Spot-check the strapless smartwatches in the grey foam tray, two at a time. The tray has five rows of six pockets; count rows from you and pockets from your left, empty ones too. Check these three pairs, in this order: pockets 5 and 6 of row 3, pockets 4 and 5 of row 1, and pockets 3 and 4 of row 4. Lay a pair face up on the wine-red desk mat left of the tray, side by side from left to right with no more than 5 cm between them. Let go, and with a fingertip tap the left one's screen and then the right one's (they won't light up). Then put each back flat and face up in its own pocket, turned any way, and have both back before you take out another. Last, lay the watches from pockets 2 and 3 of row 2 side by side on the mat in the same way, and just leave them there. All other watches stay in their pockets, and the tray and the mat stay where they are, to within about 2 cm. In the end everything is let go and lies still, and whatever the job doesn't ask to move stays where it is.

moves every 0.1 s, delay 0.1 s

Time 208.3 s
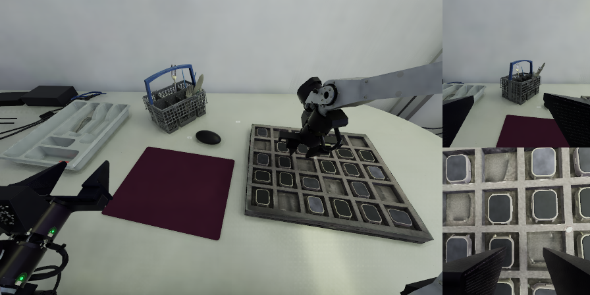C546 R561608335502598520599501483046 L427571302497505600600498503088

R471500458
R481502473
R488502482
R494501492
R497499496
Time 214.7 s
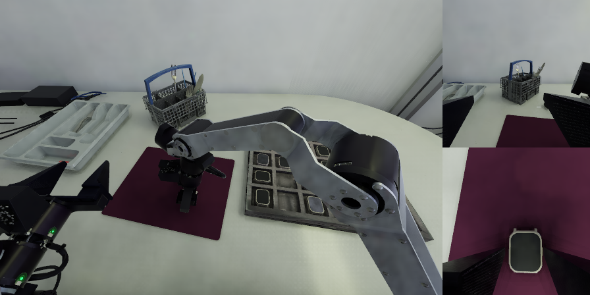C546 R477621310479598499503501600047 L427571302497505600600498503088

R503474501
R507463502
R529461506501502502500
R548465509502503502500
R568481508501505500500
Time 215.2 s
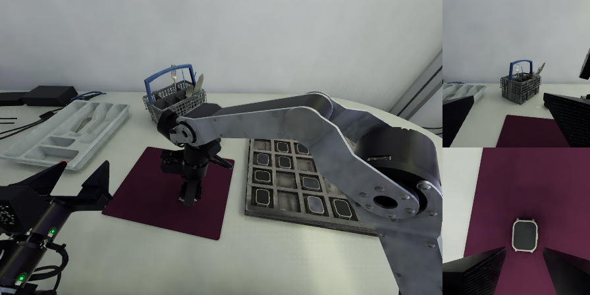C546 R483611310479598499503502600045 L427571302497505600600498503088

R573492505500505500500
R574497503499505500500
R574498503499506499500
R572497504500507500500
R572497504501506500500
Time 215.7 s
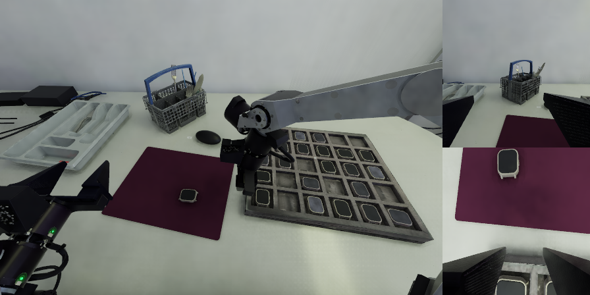C546 R517608313480598500510502600045 L427571302497505600600498503088

R573498504501506500500
R572498504500506500500
R570498504500506500500
R569498504500506500500
R559499502500506500500
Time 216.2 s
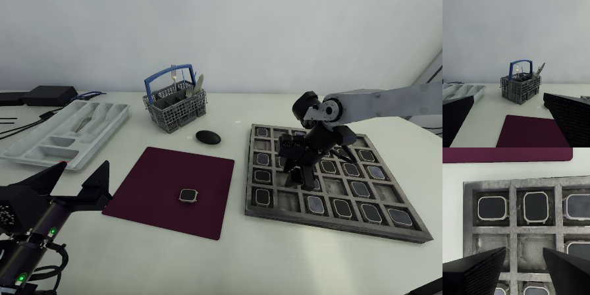C546 R551608317479598502516501599045 L427571302497505600600498503088

R549501502499505500500
R531502501
R520503501
R508502500
R503500500
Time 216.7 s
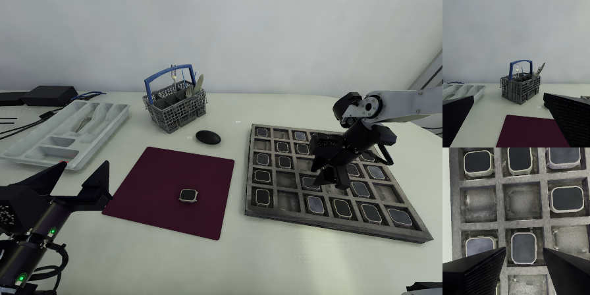C546 R569609317479598503520501598045 L427571302497505600600498503088

hold
hold
R500506499
R499513498501499500500
R499518497
R498518496
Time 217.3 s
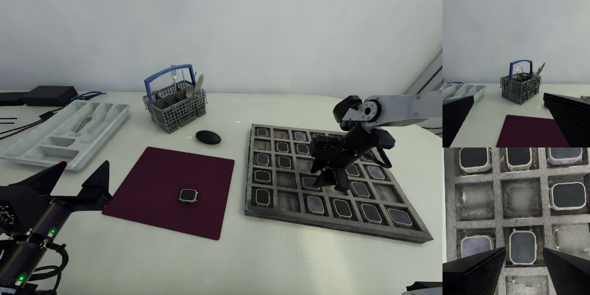C546 R569612317479598504520500598045 L427571302497505600600498503088

R499514497
R499511498
R499507499
R499504500
R499501499499499500483
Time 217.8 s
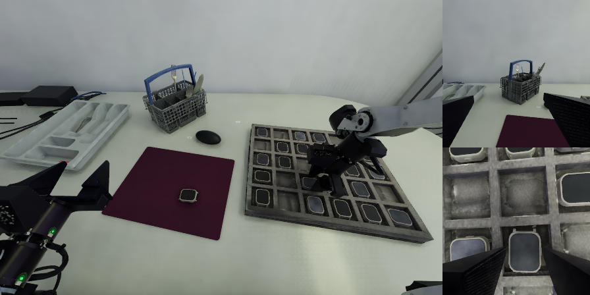C546 R569617317479598504520501598045 L427571302497505600600498503088

R499499500499499500483
R499498501500500500490
R499499500499500500491
R499499500500500500491
hold
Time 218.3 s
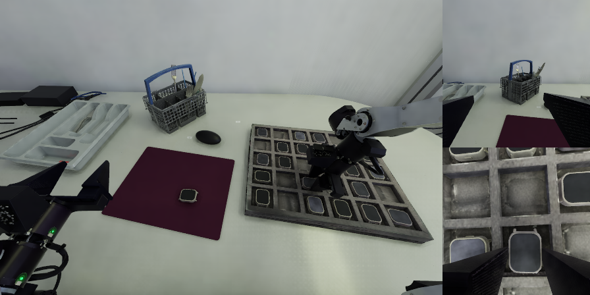C546 R569617317479598503519501598039 L427571302497505600600498503088

R499495502
R499492504
R499487504
R499484504
R492477502
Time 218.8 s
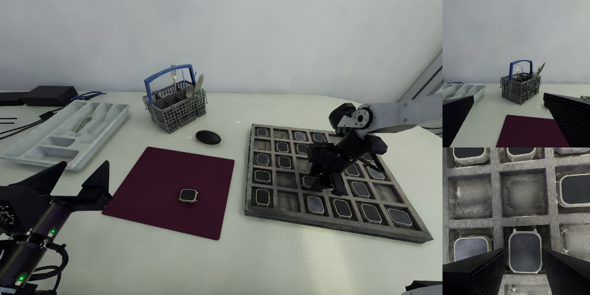C546 R569615317479598501519503598039 L427571302497505600600498503088

R484472502501499500490
R461477499502497500490
R444485497502497500490
R432493493501494499490
R430496494502494499490
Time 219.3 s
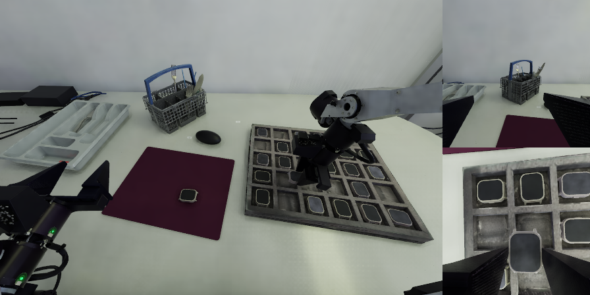C546 R553607315479598500518504598039 L427571302497505600600498503088

R428498495502493500490
R428500494501493500490
R428500494501494499490
R427499495502494500490
R429505495502494500490
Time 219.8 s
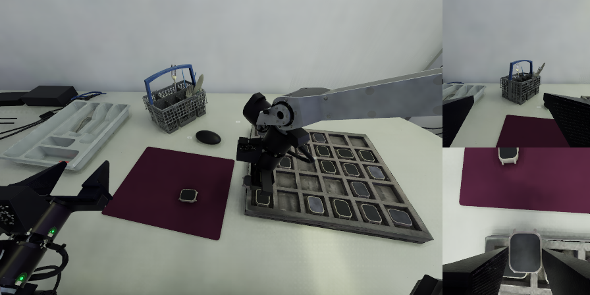C546 R519606311479598500510503599039 L427571302497505600600498503088

R431511495501495500490
R448523496500496499490
R463530498
R483529501
R493524501
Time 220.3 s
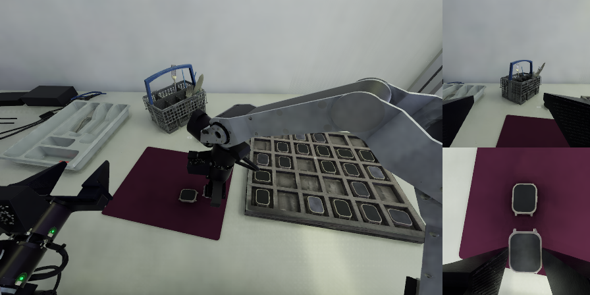C546 R494615309479598498503503600039 L427571302497505600600498503088

R498517501
R499513501
R501510500
R501507500
R501504500
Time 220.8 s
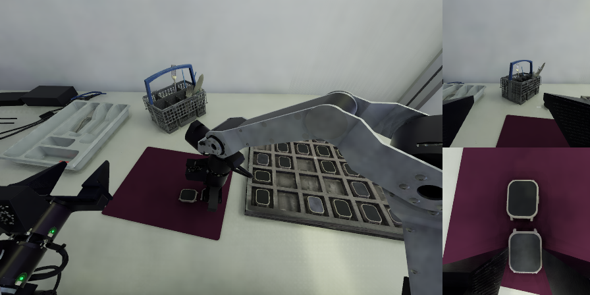C546 R493621309479598499503502600039 L427571302497505600600498503088

hold
hold
hold
R500500501501500500515
R500500501501500500515
R501495500501500500511
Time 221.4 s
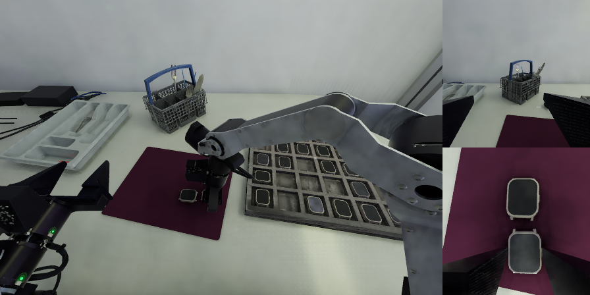C546 R493621310479598499503502600046 L427571302497505600600498503088

R501490499
R501475499
R501461499
R508446500
R516440499
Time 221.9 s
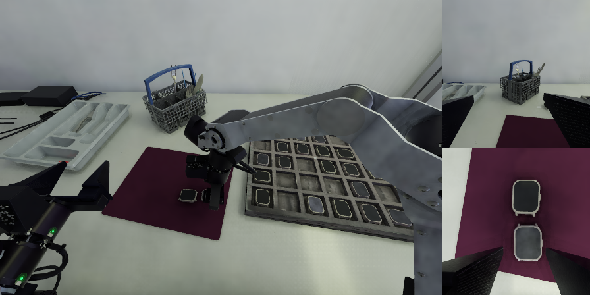C546 R495614308481598498503503600052 L427571302497505600600498503088

R527454497501500502536
R533471498501500502536
R530487495500501501523
R522496494499501500505
R510499495
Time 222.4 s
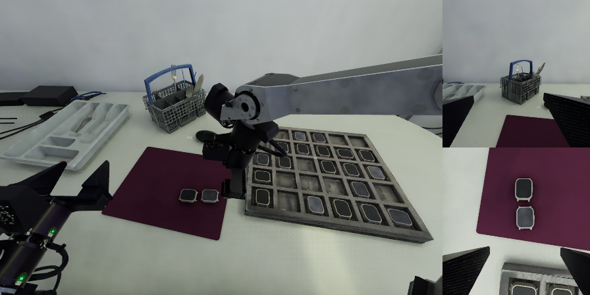C546 R506598307479598500504501600087 L427571302497505600600498503088

R504499498
R502498499
R501498500
R501498500
R501498500
R501498500
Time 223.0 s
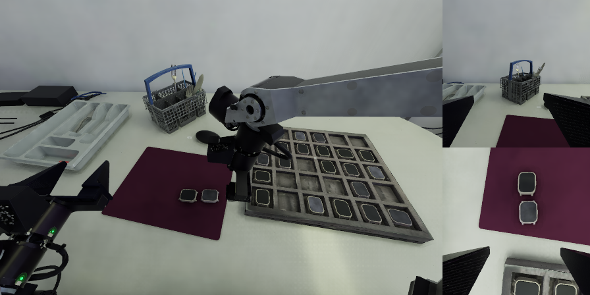C546 R508599306480598499504502600087 L427571302497505600600498503088

hold
hold
hold
hold
hold
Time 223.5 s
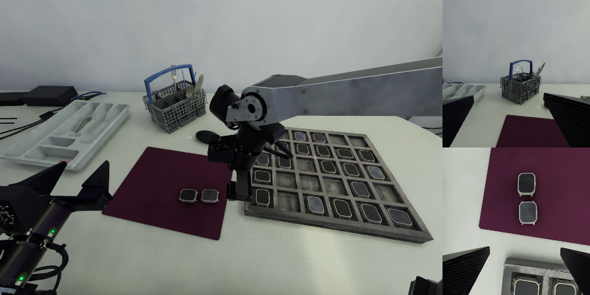C546 R508598306479598499504502600087 L427571302497505600600498503088

hold
hold
hold
hold
hold
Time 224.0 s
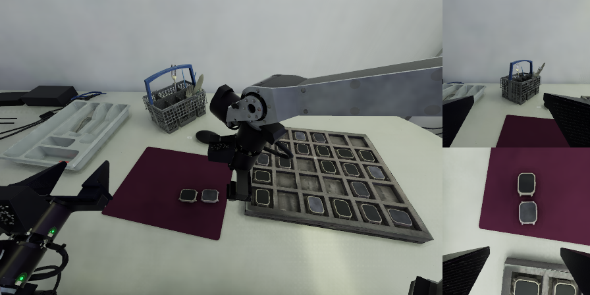C546 R508598306479598499504502600087 L427571302497505600600498503088

hold
hold
hold
hold
hold
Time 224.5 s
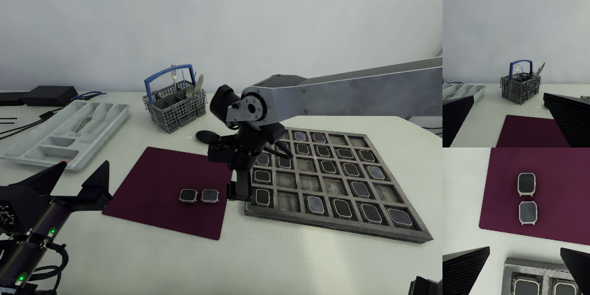C546 R508598306479598499504502600087 L427571302497505600600498503088

done
